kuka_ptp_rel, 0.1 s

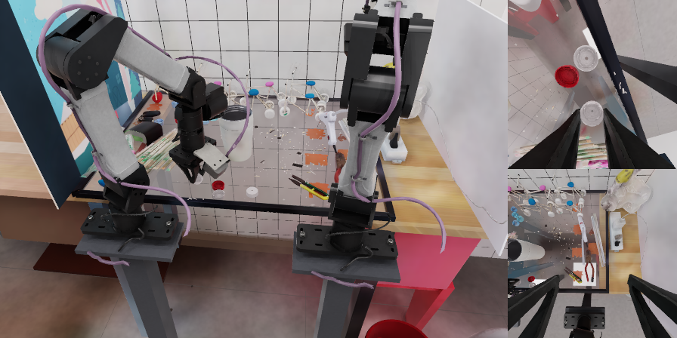R joints -12 74 91 -79 -7 -11, 277 -270 321, 48 1 -88, 1 -100 -1, 90. L joints -31 83 40 -48 -1 86, 175 125 48, -1 1 -100, -89 46 2, 29. Camera -528 -109 635, 78 10 -62, 12 -99 -1

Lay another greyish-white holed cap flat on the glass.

L: PTP_REL {A1 0.03, A2 0.80, A3 -0.74, A4 1.56, A5 0.05, A6 -0.09}
L: GRIP(17.5)
